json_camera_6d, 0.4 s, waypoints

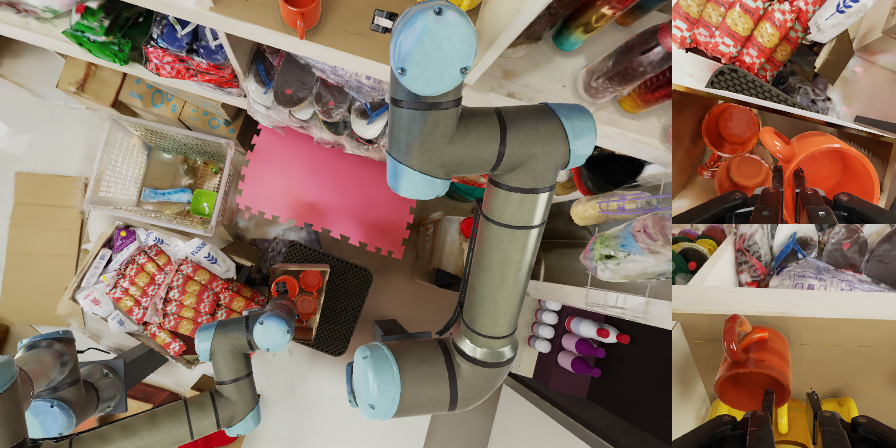R 125 -313 597, 12 -52 85, -97 -26 -3, 27. L -138 211 1034, -5 -1 100, -14 -99 -1, 9. Camera 1202, 4 -6 -100
{"right": {"position": [0.125, -0.313, 0.597], "rotation": [-0.234, 0.816, 0.528, -0.965, -0.260, -0.026], "gripper": 0.027}, "left": {"position": [-0.138, 0.211, 1.034], "rotation": [-0.989, 0.136, -0.050, -0.136, -0.991, -0.014], "gripper": 0.009}}

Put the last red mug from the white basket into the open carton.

{"right": {"position": [0.125, -0.313, 0.597], "rotation": [-0.233, 0.816, 0.528, -0.966, -0.259, -0.026], "gripper": 0.027}, "left": {"position": [-0.144, 0.214, 1.097], "rotation": [-0.989, 0.138, -0.054, -0.137, -0.990, -0.015], "gripper": 0.000}}
